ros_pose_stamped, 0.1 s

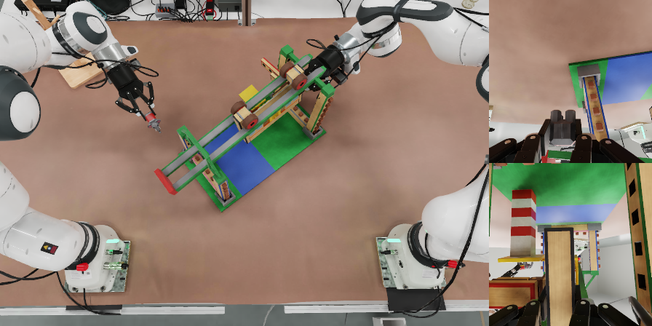R 494 -158 205, -59 76 -25, -79 -61 0, 32. L 413 342 181, -61 -45 -65, 53 -84 9, 30. Camera -87 15 1036, 35 1 -94, -1 -100 -1
right_pose: {position: {x: 0.4940, y: -0.1576, z: 0.2045}, orientation: {x: -0.710, y: 0.348, z: 0.550, w: 0.269}}
right_gripper: {position: 0.0319}
left_pose: {position: {x: 0.4125, y: 0.3415, z: 0.1810}, orientation: {x: 0.878, y: 0.232, z: -0.388, w: 0.155}}
left_gripper: {position: 0.0301}

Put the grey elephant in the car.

right_pose: {position: {x: 0.4943, y: -0.1577, z: 0.2047}, orientation: {x: -0.710, y: 0.348, z: 0.550, w: 0.269}}
right_gripper: {position: 0.0004}
left_pose: {position: {x: 0.4565, y: 0.3013, z: 0.1796}, orientation: {x: 0.863, y: 0.234, z: -0.408, w: 0.183}}
left_gripper: {position: 0.0000}
